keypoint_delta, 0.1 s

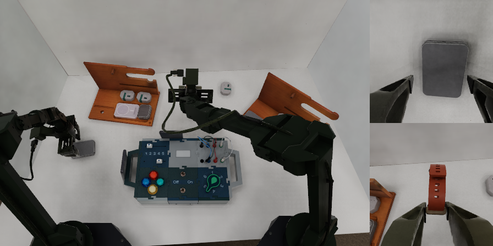R -1 711 508, -4 63 78, 100 6 0, 23. L -418 831 332, 2 100 -8, -20 8 98, 67. Camera 871, -2 89 46, 100 2 0

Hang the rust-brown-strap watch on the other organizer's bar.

R469502511506490507480487510 L500500500499500504501500496
